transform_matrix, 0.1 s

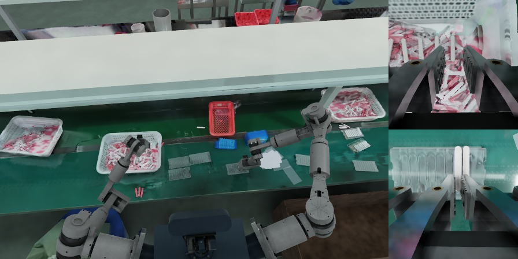R 419 -295 30, 28 0 -96, 4 -100 1, 7. L 567 264 115, 43 -2 -90, -6 -100 0, 21. Camera -144 17 1295, 56 -4 -83, -8 -100 -1
right matrix: 0.960 0.036 0.278 0.419 0.038 -0.999 -0.002 -0.295 0.277 0.012 -0.961 0.030; gripper: 0.007
left matrix: 0.903 -0.056 0.426 0.567 -0.051 -0.998 -0.025 0.264 0.427 0.001 -0.904 0.115; gripper: 0.021

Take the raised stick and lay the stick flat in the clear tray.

right matrix: 0.960 0.045 0.277 0.418 0.046 -0.999 0.004 -0.293 0.277 0.009 -0.961 0.029; gripper: 0.003
left matrix: 0.900 -0.057 0.432 0.569 -0.052 -0.998 -0.024 0.263 0.432 0.000 -0.902 0.111; gripper: 0.022
